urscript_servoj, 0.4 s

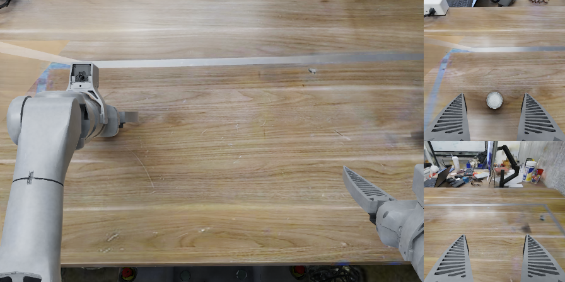R joints -136 0 9 -151 3 -48 5, 373 -272 227, 78 -1 -63, 0 -100 1, 118. L joints 76 -1 0 -87 1 65 0, 583 226 54, 50 0 -86, 0 -100 0, 119. Camera 39 12 1002, 46 -1 -89, -1 -100 0
servoj([-2.3766, -0.0060, 0.1492, -2.6307, 0.0504, -0.8387, 0.0865]) # right
rq_move(3) # right
servoj([1.3240, -0.0128, 0.0084, -1.5172, 0.0196, 1.1353, -0.0063]) # left
rq_move(2) # left

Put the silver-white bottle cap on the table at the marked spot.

servoj([1.3211, -0.0145, 0.0078, -1.4887, 0.0215, 1.1129, -0.0063]) # left
rq_move(16) # left
